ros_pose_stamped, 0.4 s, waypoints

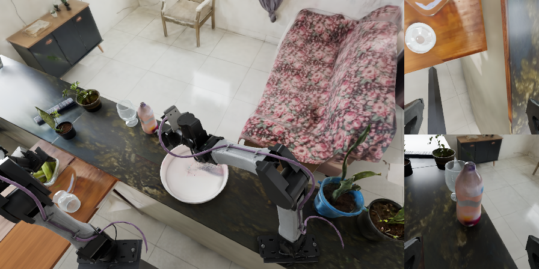R 401 101 212, 71 62 -35, 67 -74 5, 89. L 271 572 124, 33 -15 -93, 72 -59 35, 89. Camera -136 -26 914, 57 0 -82, -2 -100 -2
right_pose: {position: {x: 0.4013, y: 0.1012, z: 0.2118}, orientation: {x: -0.761, y: -0.308, z: -0.540, w: 0.186}}
right_gripper: {position: 0.0891}
left_pose: {position: {x: 0.2713, y: 0.5723, z: 0.1237}, orientation: {x: 0.885, y: 0.428, z: 0.116, w: 0.143}}
left_gripper: {position: 0.0889}

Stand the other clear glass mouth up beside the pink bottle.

right_pose: {position: {x: 0.3516, y: 0.0509, z: 0.2239}, orientation: {x: -0.811, y: -0.353, z: -0.436, w: 0.165}}
left_pose: {position: {x: 0.2524, y: 0.5936, z: 0.0940}, orientation: {x: 0.820, y: 0.527, z: 0.074, w: 0.209}}
left_gripper: {position: 0.0896}
